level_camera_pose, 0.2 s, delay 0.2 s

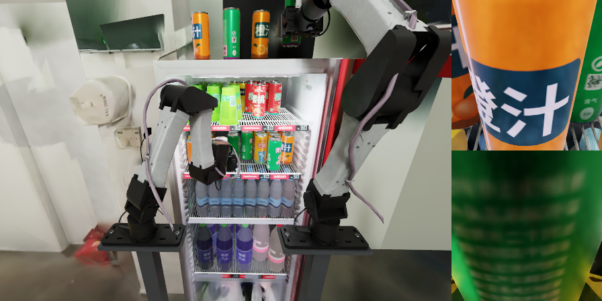R 207 -89 726, -5 25 97, 100 0 5, 54. L -22 367 806, 5 17 98, 100 -3 -5, 71. Camera 428, 0 38 92, 100 1 0
R552478432495525597600500505054 L494592451505517598600497495071

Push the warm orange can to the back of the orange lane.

R552476418496521598600500504014 L492595448503522598600501497037
